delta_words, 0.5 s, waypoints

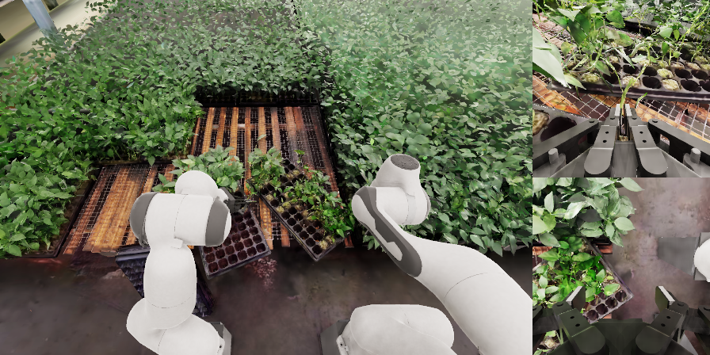R 360 808 432, 1 100 0, 1 0 -100, 85. L -84 1022 650, 71 49 50, 61 -8 -79, 4. Camera 1107, 0 79 62, 100 -1 0

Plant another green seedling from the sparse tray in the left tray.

L left 1 down 3 tipaway 0 open 15
